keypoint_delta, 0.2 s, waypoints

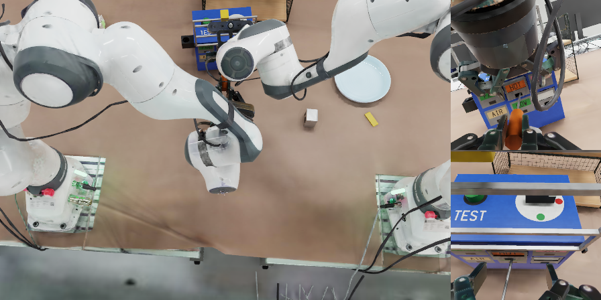R 13 933 643, -2 78 62, 100 -3 6, 73. L -4 936 544, 0 18 98, 96 27 -5, 17. Camera 1061, 0 94 34, 100 0 0

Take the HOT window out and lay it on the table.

R492504506488494501497498505 L500501495481493501515503499
